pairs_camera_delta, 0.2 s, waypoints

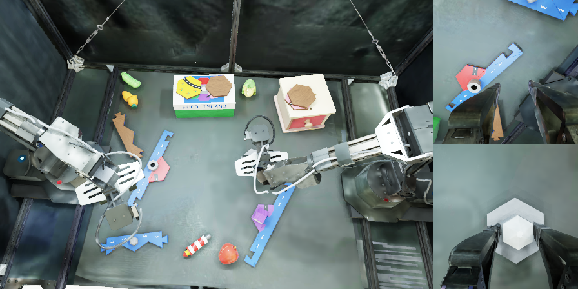R 120 45 906, -9 -16 98, 98 -17 6, 38. L -247 123 752, -2 42 91, -89 40 -21, 34. Camera 890, 1 -41 -91

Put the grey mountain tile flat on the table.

R: position x=-24 y=+4 z=-10 rotation rx=-0.3 ry=-3.1 rz=-3.5 grip=-38 | L: position x=+0 y=+0 z=+0 rotation rx=+0.0 ry=+0.0 rz=+0.1 grip=+1
